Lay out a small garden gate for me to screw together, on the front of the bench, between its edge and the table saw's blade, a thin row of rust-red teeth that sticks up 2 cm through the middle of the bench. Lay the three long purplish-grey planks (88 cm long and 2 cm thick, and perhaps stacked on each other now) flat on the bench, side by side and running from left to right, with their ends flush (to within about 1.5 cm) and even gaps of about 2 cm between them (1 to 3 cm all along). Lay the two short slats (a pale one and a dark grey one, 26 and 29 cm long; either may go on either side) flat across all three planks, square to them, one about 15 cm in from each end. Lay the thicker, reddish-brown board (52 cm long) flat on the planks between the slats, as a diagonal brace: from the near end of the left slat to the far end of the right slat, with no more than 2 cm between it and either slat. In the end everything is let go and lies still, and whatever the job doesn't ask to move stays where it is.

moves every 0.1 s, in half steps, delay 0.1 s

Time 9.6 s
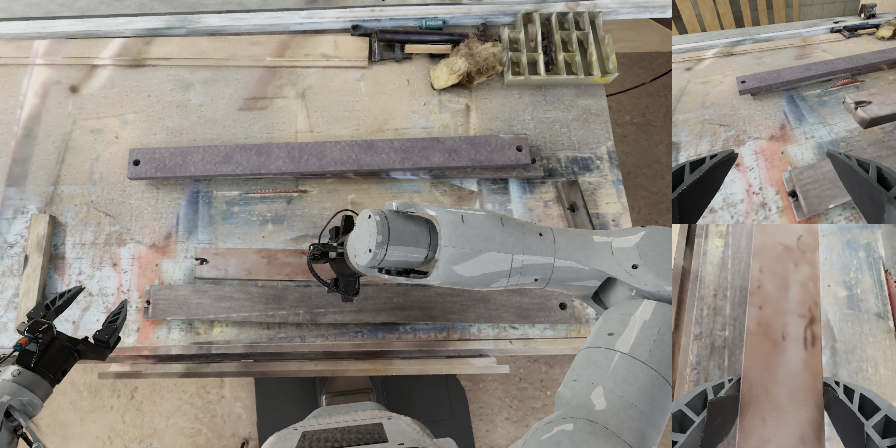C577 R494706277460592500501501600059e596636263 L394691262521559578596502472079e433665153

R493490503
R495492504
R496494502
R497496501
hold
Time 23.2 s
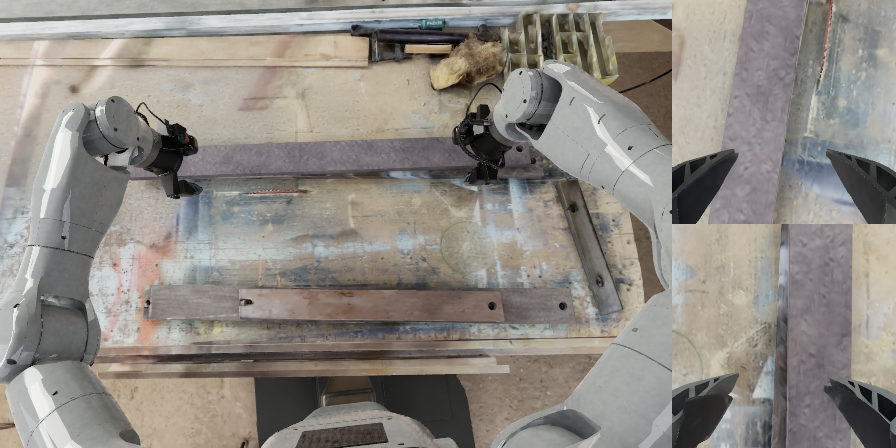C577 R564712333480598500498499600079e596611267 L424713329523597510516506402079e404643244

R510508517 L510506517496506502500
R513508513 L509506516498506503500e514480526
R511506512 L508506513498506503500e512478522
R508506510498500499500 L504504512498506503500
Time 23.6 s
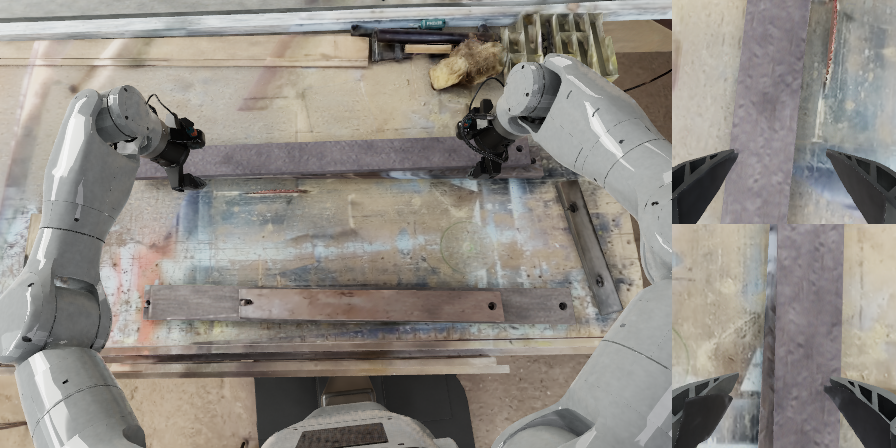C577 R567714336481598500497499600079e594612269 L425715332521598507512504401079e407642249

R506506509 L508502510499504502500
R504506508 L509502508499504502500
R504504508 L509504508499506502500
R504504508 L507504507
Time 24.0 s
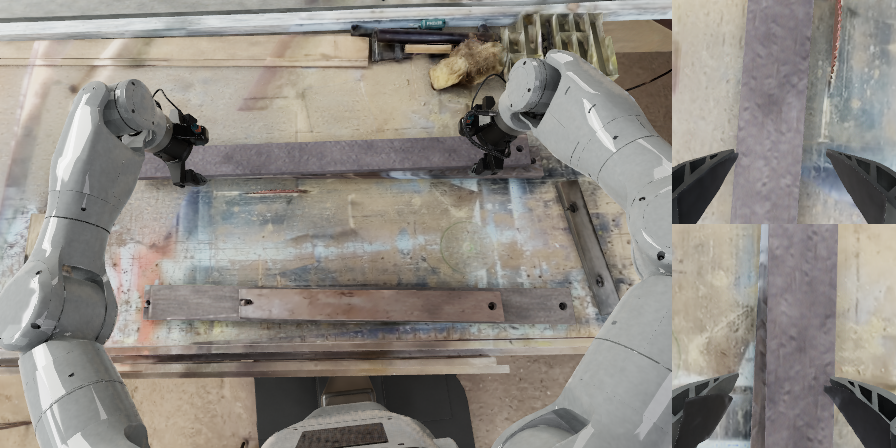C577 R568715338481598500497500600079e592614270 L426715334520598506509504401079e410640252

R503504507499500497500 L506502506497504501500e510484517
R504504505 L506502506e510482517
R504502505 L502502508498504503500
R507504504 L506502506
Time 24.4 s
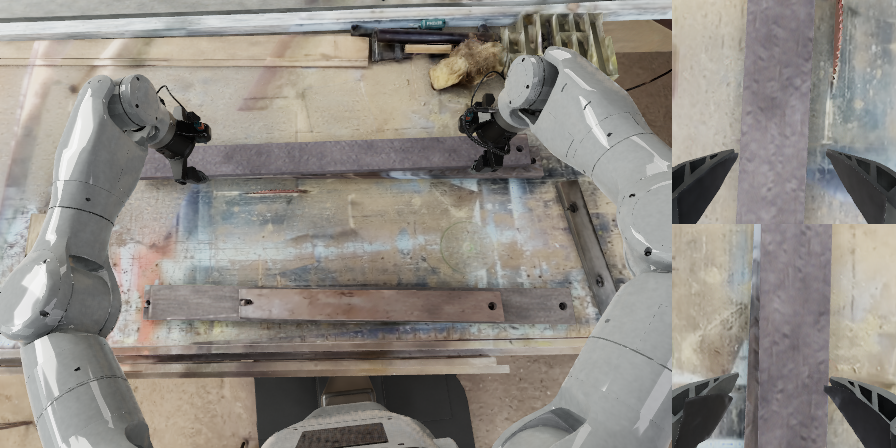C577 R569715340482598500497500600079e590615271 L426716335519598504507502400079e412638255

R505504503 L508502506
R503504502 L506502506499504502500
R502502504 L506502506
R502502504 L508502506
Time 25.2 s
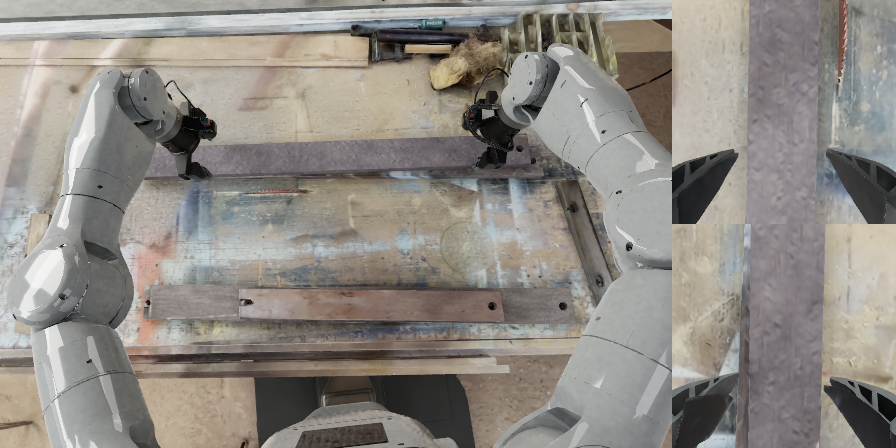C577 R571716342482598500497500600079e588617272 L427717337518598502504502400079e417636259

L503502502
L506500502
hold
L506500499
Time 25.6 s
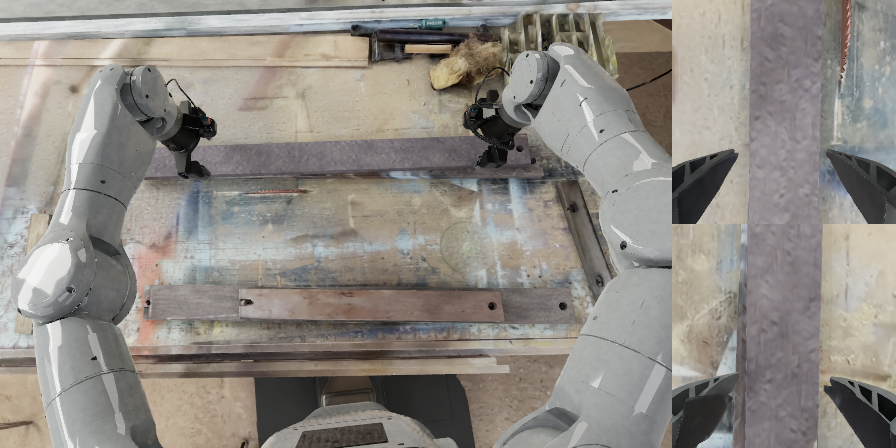C577 R571717342482598500497500600079e587617273 L427717338517599501504501400079e418635260

L506500499
L504500501
hold
hold
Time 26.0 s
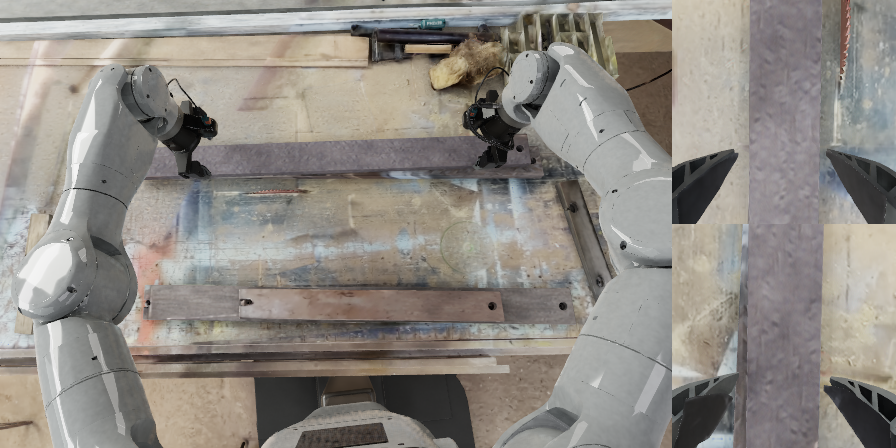C577 R571717342482598500497500600079e587617273 L428717338517599501504501400079e418635260

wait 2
R500502500 L501502498
R500506500 L499504497
R499508502 L499508497
R499510502501498498500 L498510496
R501508503 L498510496
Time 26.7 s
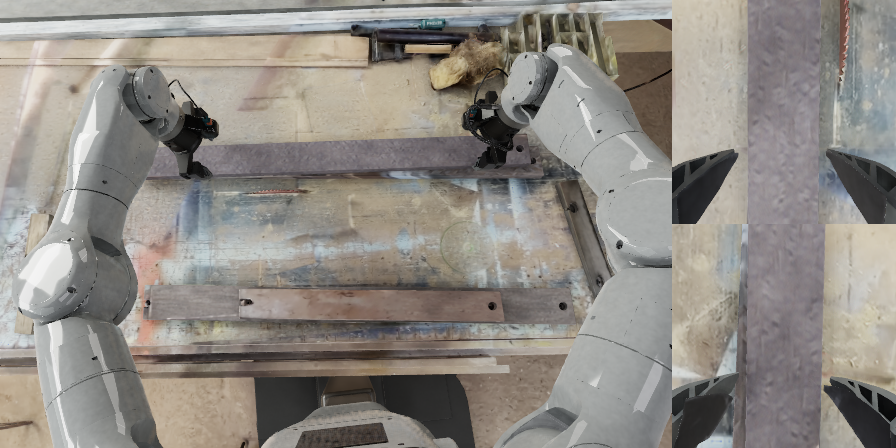C577 R571718342482598499497500600079e587618273 L428718337517598501503501400079e418635260

R502508501 L498508496
R504508501 L498508499
R503508499 L498508499
R502508501 L498510499e496494499
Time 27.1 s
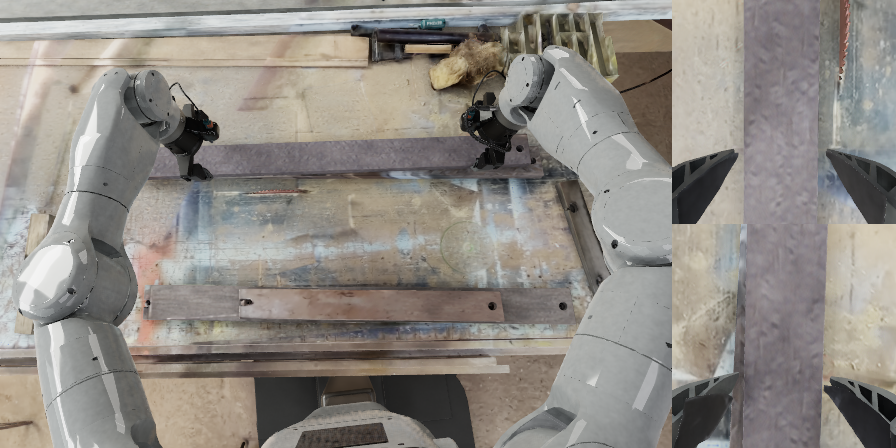C577 R571719342482598499496500600079e586619273 L428719337517599501504501400079e418636259

R502510501 L500510500e496494499
R502510501 L492508502
R502510501 L499508502
R502508501 L501508503
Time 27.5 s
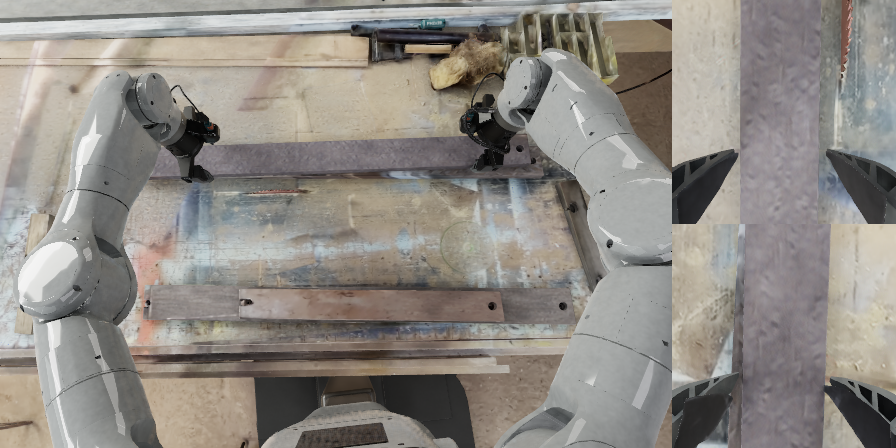C577 R571721342483599499496500600079e586620273 L428721337517598501504501400079e418635260

R502508501 L500510500
R502508501 L500510500e497500498
R501510503 L498512499
R501510503 L497510501
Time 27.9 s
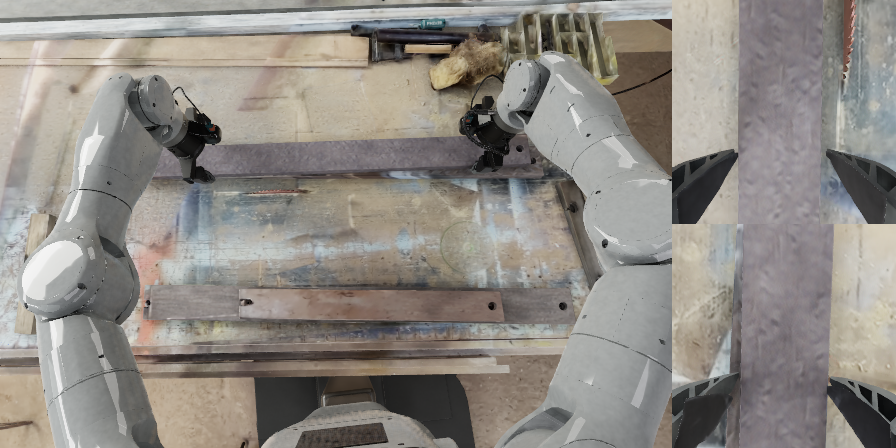C577 R571722342483599499496500600079e585621273 L428722337517598501504500400079e419636260

R499508502 L499508502
R500508500 L502510501
R499504502 L500506500
hold
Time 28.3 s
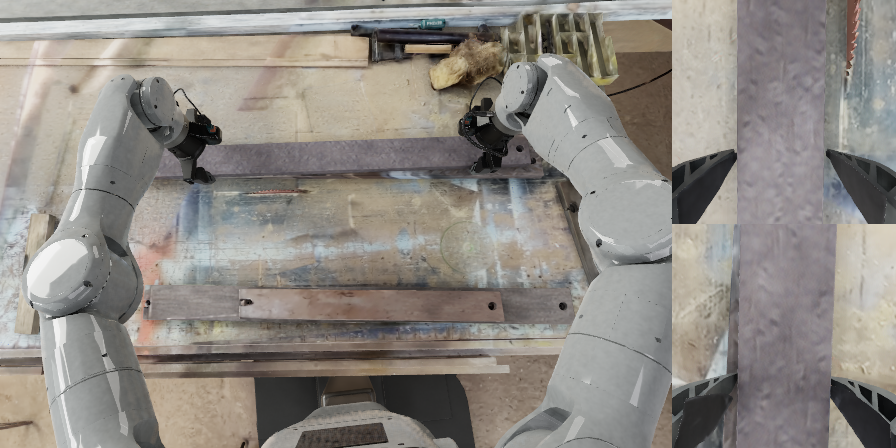C577 R571724342483599499496500600079e585622274 L428724337517598501504500400079e420636260

hold
hold
hold
R502500501500500500472 L500502500503500499471
R502500501500500500472 L500502500503500499471
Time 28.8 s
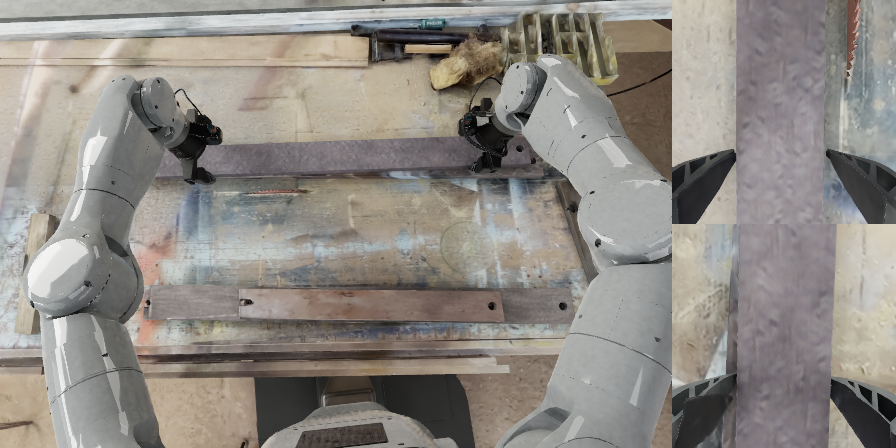C577 R571724342483599500496500600070e584622274 L428724337517598502503501400069e420636260

R500500500500500500482 L498502499500500500482
R501500498498500499481 L498500499500500500481
R501500498500500500481 L500500500500500500481
R502486497 L499486497
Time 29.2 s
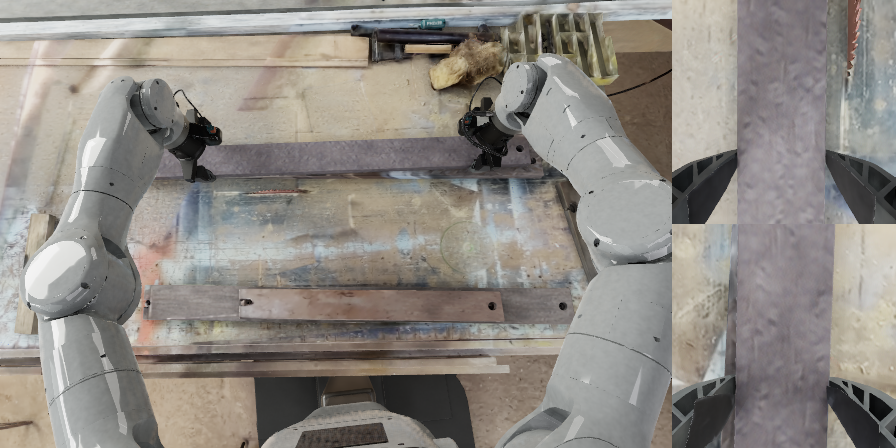C577 R571724342483599499496500600070e586621273 L428724337518598502504501400070e418636259

R502472494 L502472494
R508452470 L507452471
R518438445500502500490 L516440451
R520442441 L518444447
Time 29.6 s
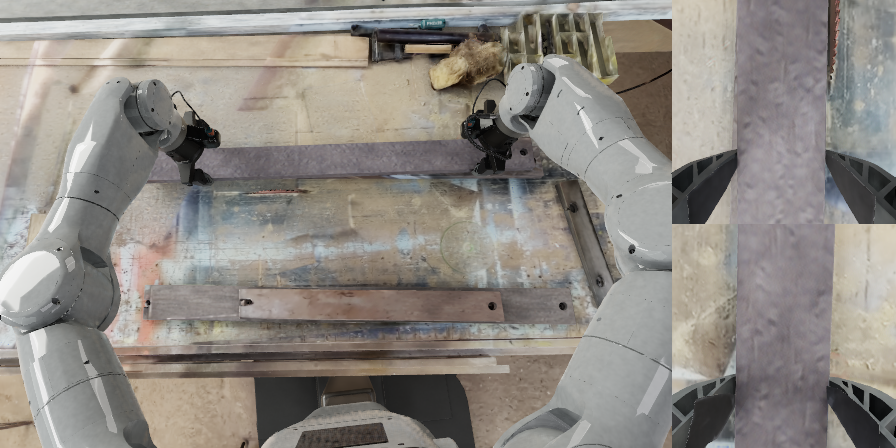C577 R572717335483599498497501600070e592615269 L429717330517599501504500400070e410634254

R517450453 L515452460503502499490
R514454454 L513454463
R515454452 L514454461
R511470473 L510468478
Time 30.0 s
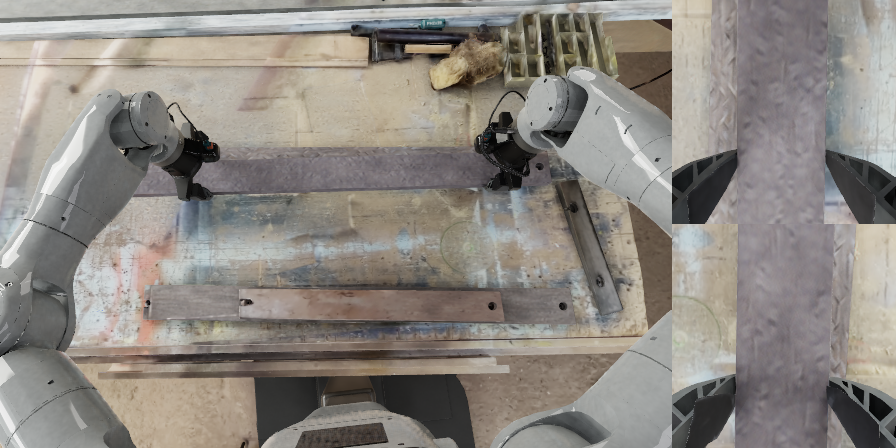C577 R575709324483599498497501600070e603608261 L432709321517599501503500400070e401631247

R503486495 L502484497
R501494503 L499492504
R501494503 L501492506
R502496504 L501492506
R502496504 L501492506
R502496501 L501494503
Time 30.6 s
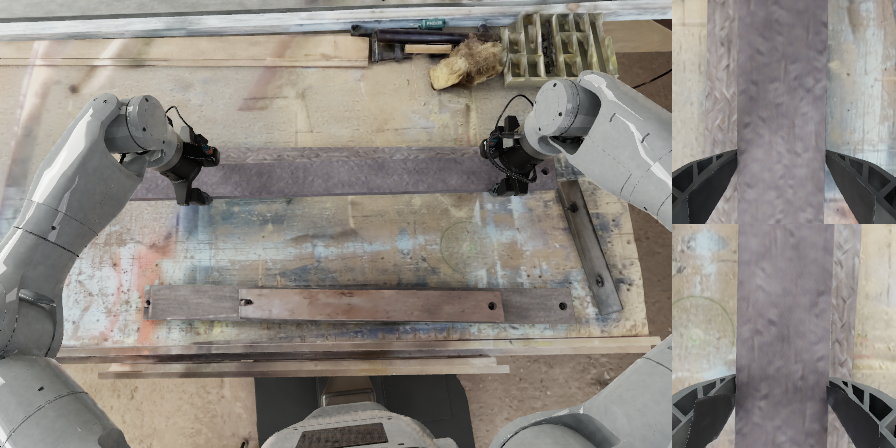C577 R575707324483598499497501600070e605606258 L433708320517599501503501400070e399630245

R502498501 L501496503
hold
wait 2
R503506488 L503504492
R506510477 L505508482500502500490
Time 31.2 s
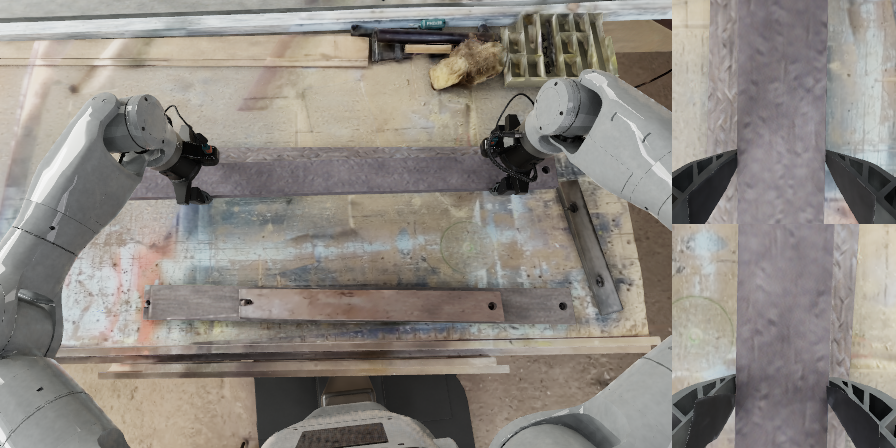C577 R576707323483598499497500600070e606606257 L433707320517598502503501400070e398630244

R507514471500502500490 L507514476
R507512471 L507514476
R506512473 L506516473
R506512473 L506516473
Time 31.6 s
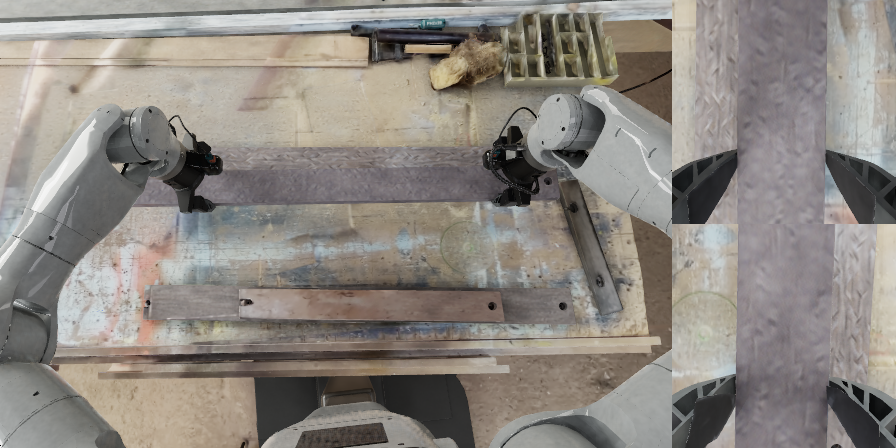C577 R577710318483599499498500600070e609607254 L434709315517598502502501400070e396630241

R505512472 L506516473
R505512472 L506516473e489492488
R503512473 L503516473e489490488
R503512473 L503514473500502500490
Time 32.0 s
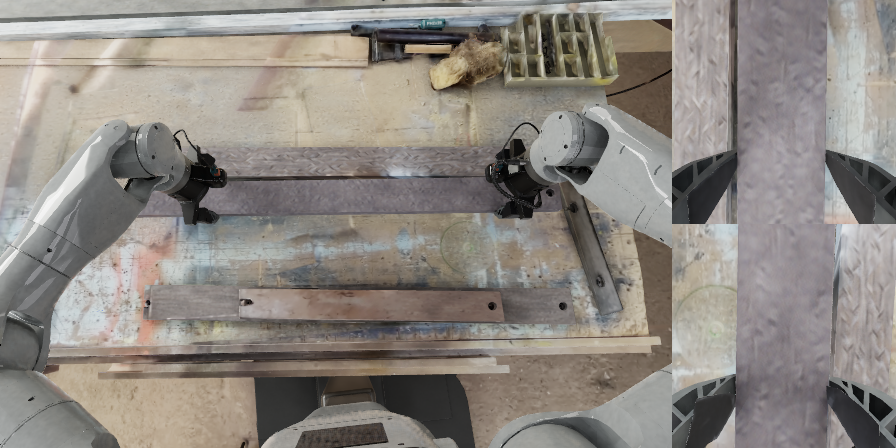C577 R579712312483599499498501600070e612608250 L436712310518598502502501400070e394630238

R503510473 L505514474
R505512472 L506516473
R506512473500502500490 L506516473
R505512472 L506516473
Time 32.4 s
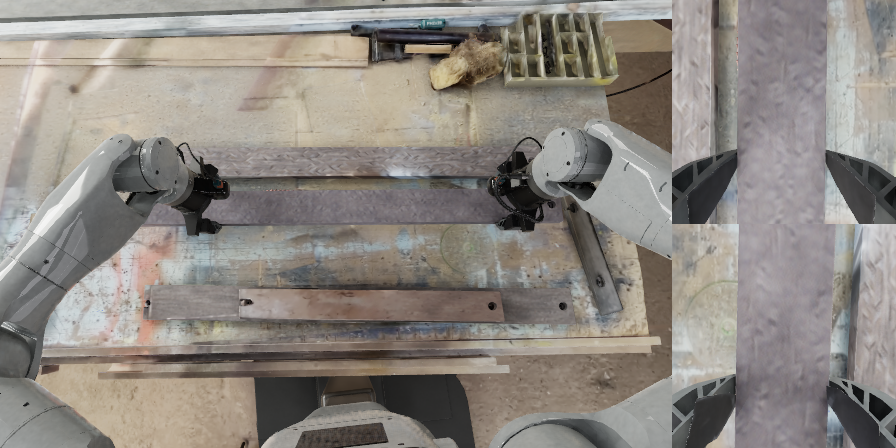C577 R580715307483599499499500600070e615609246 L437714306518598502501502400070e392630236

R505512472 L506516473
R505512472 L505516472
R503510473 L505516472
R503510473 L506516473
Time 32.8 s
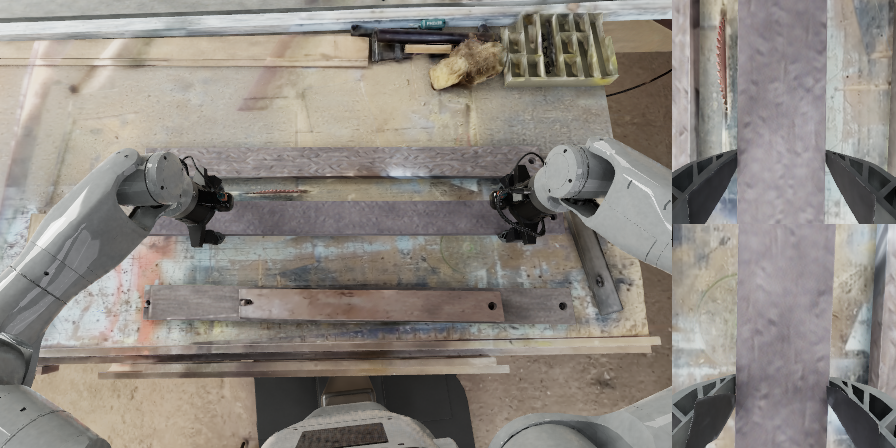C577 R581717302483599499499500600070e617610242 L438717301518598502501502400070e391630233

R505512472 L506516473
R505512472 L505516472499502502490
R503512473 L503516473
R503512473 L503516473
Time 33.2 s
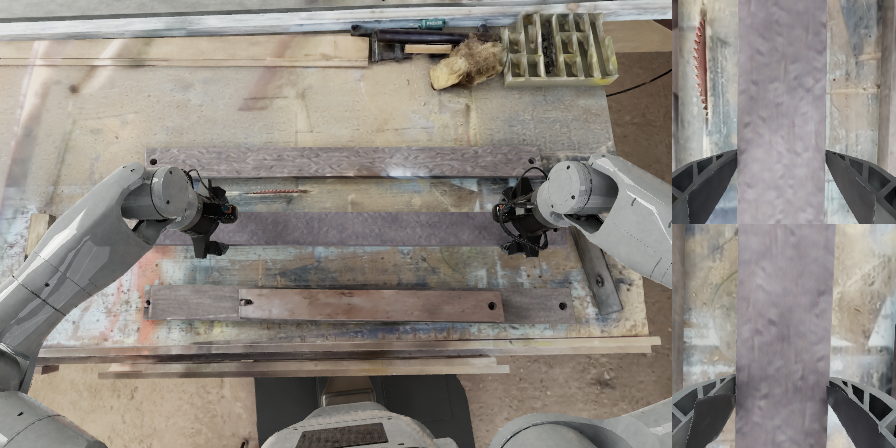C577 R583719296483599499499501600070e619611237 L440719297518598502500502400070e390631230

R503512473502502501490 L505516472
R503512473 L505516472
R502510475 L503518473
R503510478 L503516473
